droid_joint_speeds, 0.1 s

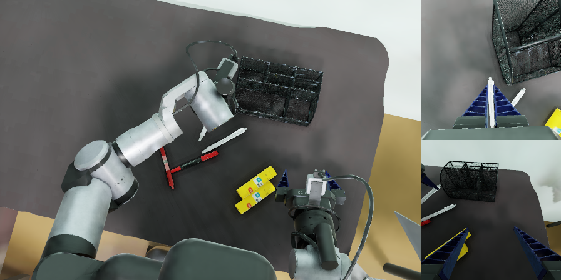R joints 24 -13 8 -134 -13 49 -94, 335 -216 90, 79 14 -60, 18 -98 1, 103. L joints -57 17 -39 -66 34 80 59, 484 49 51, 29 -8 -95, -24 -97 1, 13. Camera 191 5 1278, 15 3 -99, 22 -98 0

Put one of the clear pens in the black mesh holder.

[0.00, 0.00, 0.00, 0.00, 0.00, 0.00, 0.00, 0.00, 0.01, -0.01, 0.00, 0.01, 0.01, -0.01, 0.00, 1.00]
